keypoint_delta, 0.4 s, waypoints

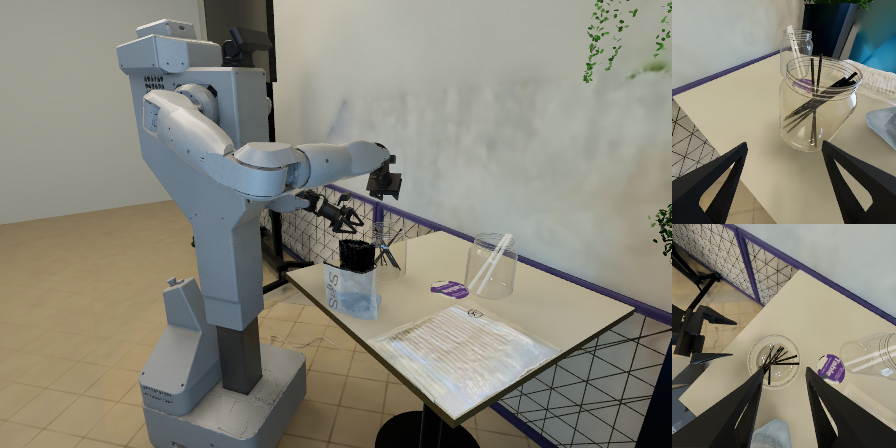R 177 377 1292, 31 74 59, 92 -7 -39, 50. L 80 534 1425, 86 39 -33, -36 0 -93, 89. Camera 675, 0 34 94, 100 0 0

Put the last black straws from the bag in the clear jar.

done
